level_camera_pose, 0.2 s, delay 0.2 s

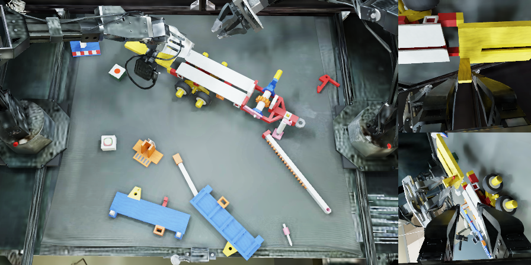R 56 861 624, -82 48 -30, 51 86 -1, 27. L -55 863 597, 24 87 44, -87 0 49, 22. Camera 993, 0 93 35, 100 0 0
R514715406418548470551586499027 L486716399524587544413500549022

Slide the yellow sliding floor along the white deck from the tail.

R514715406418548469551586499026 L489715399525586545413500549000
